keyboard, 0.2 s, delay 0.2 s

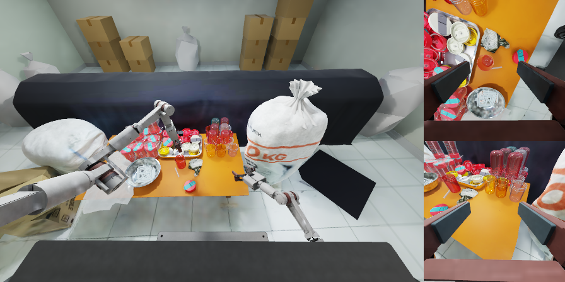R 159 761 477, -40 50 77, 89 0 46, 78. L -205 686 591, 13 99 5, 34 0 -94, 78. Base. Camera 950, 0 73 68, 100 0 0

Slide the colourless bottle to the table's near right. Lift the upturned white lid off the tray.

B 9 -4 0.0
